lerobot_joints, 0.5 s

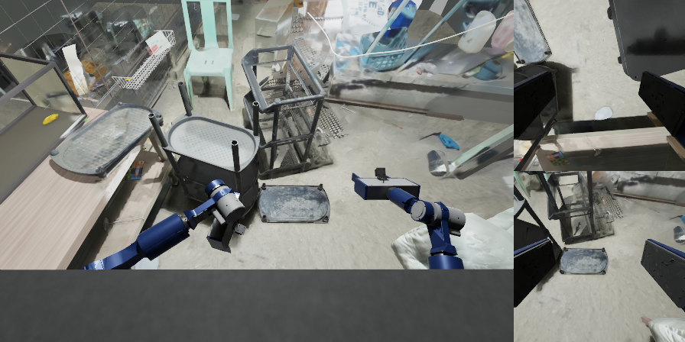R joints -100 82 103 -100 20 45 -16, 590 -398 822, 75 -3 -66, -1 -100 3, 86. L joints -100 -108 141 -67 0 87 54, 405 78 735, -3 -5 -100, -96 30 1, 86. Torso joints 646. Base. Camera 117 -1 1544, 57 -1 -82, 0 -100 1
{"right_j1.pos": -99.6, "right_j2.pos": 81.7, "right_j3.pos": 103.5, "right_j4.pos": -99.7, "right_j5.pos": 20.3, "right_j6.pos": 44.5, "right_j7.pos": -15.8, "right_grip.pos": 100, "left_j1.pos": -100.4, "left_j2.pos": -108.4, "left_j3.pos": 140.6, "left_j4.pos": -67.3, "left_j5.pos": 0.4, "left_j6.pos": 86.5, "left_j7.pos": 54.3, "left_grip.pos": 100, "t1.pos": 646.0, "forward.pos": 0.0, "left.pos": 0.0, "turn_left.pos": 0.0}

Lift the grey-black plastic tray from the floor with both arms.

{"right_j1.pos": -84.5, "right_j2.pos": 101.3, "right_j3.pos": 122.4, "right_j4.pos": -78.7, "right_j5.pos": 6.6, "right_j6.pos": 46.4, "right_j7.pos": -38.3, "right_grip.pos": 100, "left_j1.pos": -100.4, "left_j2.pos": -108.4, "left_j3.pos": 140.6, "left_j4.pos": -67.3, "left_j5.pos": 0.4, "left_j6.pos": 86.6, "left_j7.pos": 54.3, "left_grip.pos": 100, "t1.pos": 646.0, "forward.pos": 0.0, "left.pos": 0.0, "turn_left.pos": 0.0}
